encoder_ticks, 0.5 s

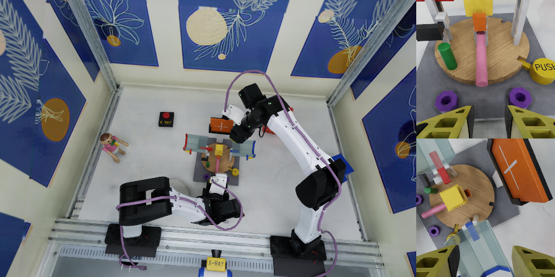R joints 32 111 113 -71 -8 -30, 368 -55 206, 22 29 -93, 88 -47 6, 42. L joints -76 105 44 1 -58 -54, 222 5 52, 88 -6 -47, -8 -100 -2, 25. Camera -119 40 946, 52 2 -85, 7 -100 2
2412,3313,3331,1237,1960,1706,42,1181,3237,2550,2056,1393,1432,25

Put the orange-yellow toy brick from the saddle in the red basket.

2452,3391,3344,1226,1899,1525,42,1172,3291,2514,2215,1288,1463,25
